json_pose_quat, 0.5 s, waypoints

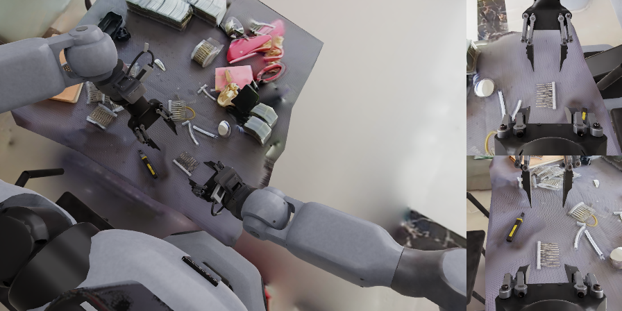R 273 178 45, 6 70 -71, 100 -9 0, 57. L 283 280 96, -4 -47 -88, -100 9 0, 57. Camera 148 -28 970, 22 16 -96, 59 -80 0
{"right": {"position": [0.273, 0.178, 0.045], "rotation": [0.258, -0.684, -0.621, -0.282], "gripper": 0.057}, "left": {"position": [0.283, 0.280, 0.096], "rotation": [0.181, 0.656, -0.714, 0.164], "gripper": 0.057}}

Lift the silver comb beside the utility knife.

{"right": {"position": [0.277, 0.203, 0.010], "rotation": [0.259, -0.682, -0.624, -0.281], "gripper": 0.058}, "left": {"rotation": [0.181, 0.657, -0.713, 0.165]}}
